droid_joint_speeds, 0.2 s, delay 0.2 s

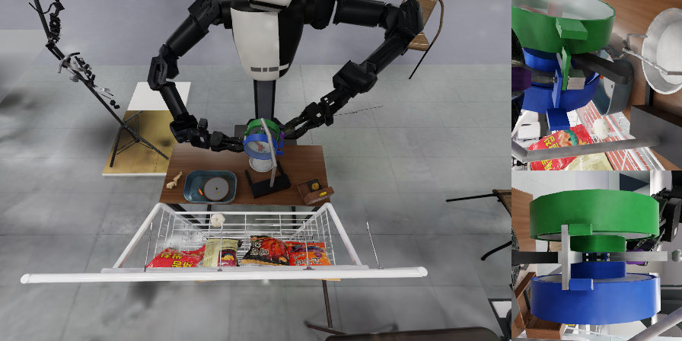R joints -39 -54 77 -77 -59 -36 49, 427 -105 174, 19 98 -5, 98 -19 1, 11. L joints -97 70 -111 -122 -103 -7 13, 451 62 286, 35 -83 -44, 92 39 0, 21. Camera 955 -73 953, -46 1 -89, 3 100 0

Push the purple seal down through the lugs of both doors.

[0.00, 0.00, 0.00, 0.00, 0.00, 0.00, 0.00, 1.00, 0.08, -0.03, -0.04, 0.05, -0.07, 0.09, -0.01, 1.00]
